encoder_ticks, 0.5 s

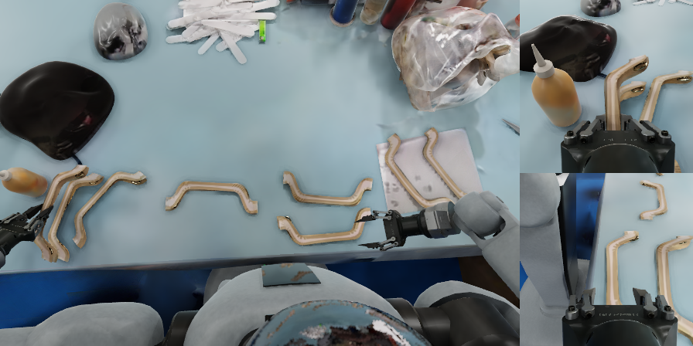R joints -118 26 43 113 10 10 -61, 167 -237 65, -3 70 -71, 100 4 0, 59. L joints 65 15 52 -84 -92 -35 27, 288 610 80, 68 -22 -70, -31 -95 -1, 24. Camera 107 37 1015, 25 -2 -97, -6 -100 0
711,2339,2541,3339,2165,2164,1357,59,2782,2215,2636,1088,1000,1652,2358,24

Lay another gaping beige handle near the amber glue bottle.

771,2347,2451,3367,2135,2114,1394,53,2784,2180,2640,1115,1007,1649,2350,0
